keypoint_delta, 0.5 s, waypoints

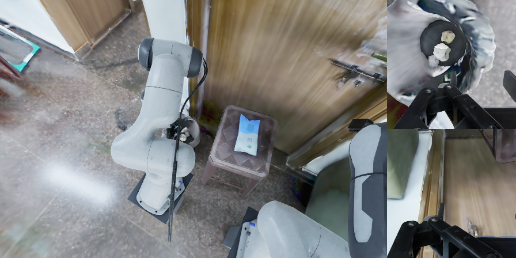R 507 536 244, 21 88 42, -86 -4 51, 87. L -187 1161 601, 13 99 -1, -99 13 0, 62. Camera 1500, 0 89 45, 100 0 0

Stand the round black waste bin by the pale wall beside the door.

L508622509494499502503499502
